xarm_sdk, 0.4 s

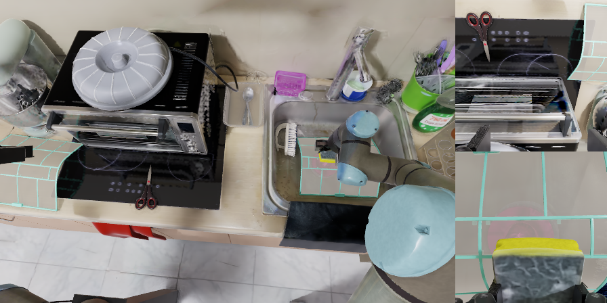R 626 -343 127, 20 -1 -98, 0 100 -1, 61. L 373 452 573, 48 2 -88, 0 100 2, 87. Camera 185 -32 1038, 41 7 -91, 8 -100 -4
right.set_servo_cartesian([626.1, -343.3, 126.7, -179.2, 11.8, 179.9])
right.set_gripper_position(594)
left.set_servo_cartesian([373.0, 452.1, 573.2, 178.6, 28.7, 179.5])
left.set_gripper_position(847)

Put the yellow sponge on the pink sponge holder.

right.set_servo_cartesian([671.2, -301.7, 228.9, -178.8, 14.0, 179.0])
right.set_gripper_position(204)
